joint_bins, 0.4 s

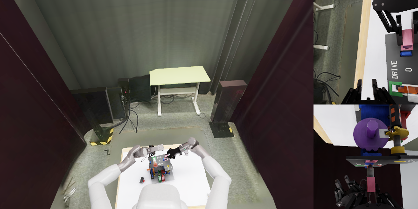R joints 57 35 -67 -54 -146 9 -75, 470 -84 233, -12 86 -50, -99 -14 0, 15. L joints -61 30 76 -88 -12 44 -34, 535 14 226, 42 -40 -81, -90 -13 -41, 21. Camera -55 -9 1386, 71 -2 -71, -6 -100 -3

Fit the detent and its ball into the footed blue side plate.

141 129 94 133 148 138 139 0 128 128 128 128 128 128 128 74
